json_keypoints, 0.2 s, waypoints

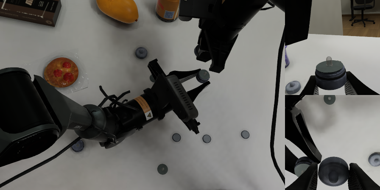R 340 -191 153, 2 13 -99, 98 -17 0, 29. L 300 -196 93, 52 -85 -7, -85 -52 -5, 25. Camera 3 -6 708, 39 -10 -92, -1 -99 10
{"right": {"points": [337.7, -206.3, 271.6, 315.7, -186.3, 152.8, 364.3, -194.8, 152.6]}, "left": {"points": [237.7, -93.6, 101.4, 280.8, -207.4, 92.2, 319.6, -183.8, 94.4]}}

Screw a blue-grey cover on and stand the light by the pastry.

{"right": {"points": [317.5, -212.7, 289.6, 300.2, -201.0, 169.9, 335.6, -189.6, 171.7]}, "left": {"points": [242.6, -100.0, 100.9, 294.5, -208.6, 92.2, 316.1, -195.4, 94.1]}}
